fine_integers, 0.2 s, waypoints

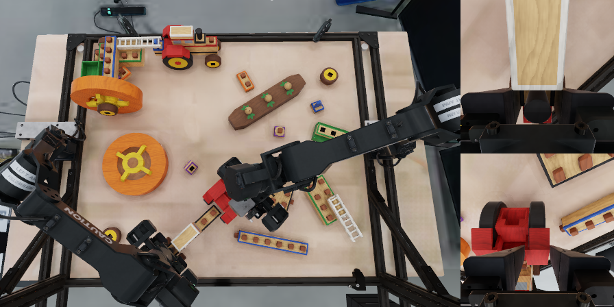R -161 -48 113, -34 37 -87, -74 -67 0, 31. L -282 131 86, 0 -2 -100, -74 -67 1, 31. Camera -172 -22 805, 20 0 -98, -1 -100 0
-16077,-4770,11308,-26018,11521,6987,3096,-28157,13072,8609,28599,-12615,151,3129

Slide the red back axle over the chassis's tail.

-16489,-4694,11501,-25987,11650,7044,0,-28160,13069,8638,28599,-12615,151,0
